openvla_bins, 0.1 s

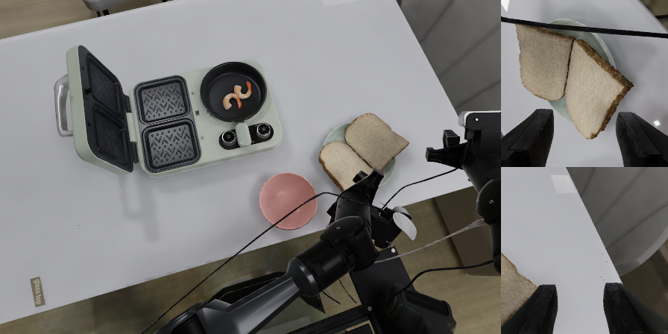R 409 -59 612, 24 -51 83, 96 2 -27, 33. L 215 45 663, 30 -31 90, -47 78 42, 46. Camera 763, -1 -31 -95

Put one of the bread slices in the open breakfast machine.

128 128 128 128 128 128 104 129 130 134 129 126 125 140
